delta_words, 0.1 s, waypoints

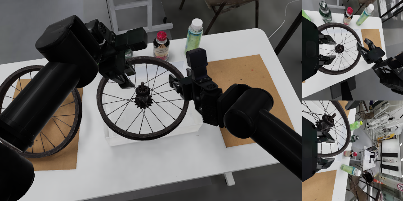R 96 715 471, -31 56 77, 93 0 37, 54. L -64 667 427, 44 90 -1, -1 0 -100, 41. Camera 892, 0 88 47, 100 0 0

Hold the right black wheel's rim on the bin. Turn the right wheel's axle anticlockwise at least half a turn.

R right 12 down 15 away 1 tipnear 1 open 1 L right 11 down 3 away 5 tipaway 0 close 1
